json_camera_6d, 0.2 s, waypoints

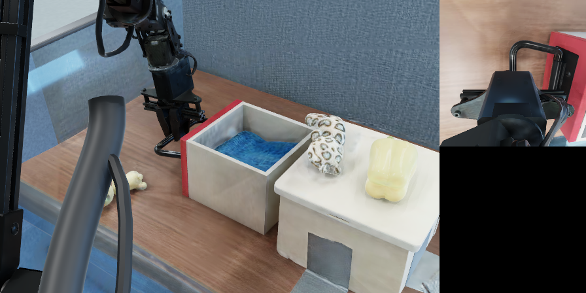R -57 -21 735, 16 86 49, 80 18 -57, 8. Camera 449, 0 -81 -58
{"arm": {"position": [-0.057, -0.021, 0.735], "rotation": [0.580, -0.480, 0.658, 0.799, 0.182, -0.573], "gripper": 0.008}}

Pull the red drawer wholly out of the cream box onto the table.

{"arm": {"position": [-0.081, -0.037, 0.755], "rotation": [0.577, -0.471, 0.667, 0.805, 0.193, -0.560], "gripper": 0.000}}
